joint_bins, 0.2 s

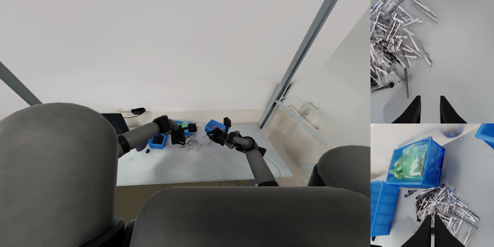R joints 15 16 -4 -115 58 46 7, 529 -74 121, 68 55 -49, 6 -71 -70, 3. L joints -26 39 -48 -105 -10 43 -54, 484 73 97, 5 -37 -93, -99 -14 0, 16. Torso joints 700. Base. Camera 65 59 678, 70 0 -71, 0 -100 0

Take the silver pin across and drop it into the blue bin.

94 113 145 165 119 159 131 3 116 109 118 154 111 143 121 47 128 128 128 128
